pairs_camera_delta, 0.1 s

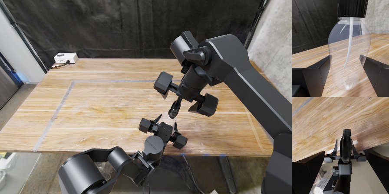R 108 22 503, -13 45 88, 88 46 -11, 86. L 89 95 623, 38 -66 64, 91 40 -12, 56. Camera 621, 0 -69 -72

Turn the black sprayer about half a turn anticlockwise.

R: position x=+0 y=+6 z=+8 rotation rx=-1.4 ry=+0.6 rz=-0.1 grip=+1 | L: grip=-41
